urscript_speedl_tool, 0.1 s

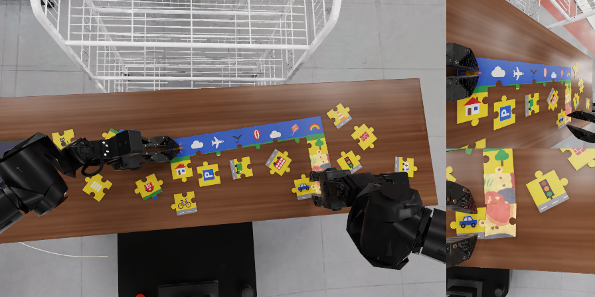R 314 858 9, -1 100 3, 11 3 -99, 30. L -42 870 108, 77 63 13, 17 1 -99, 6. Camera 929, 9 99 12, 100 -9 0

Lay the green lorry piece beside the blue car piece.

speedl(in_tool([-0.108, -0.026, -0.012, 0.03, 0.05, 1.09]), a=5) # right
rq_move(137) # right
speedl(in_tool([-0.003, -0.001, -0.004, 0.00, 0.00, 0.00]), a=5) # left
rq_move(242) # left
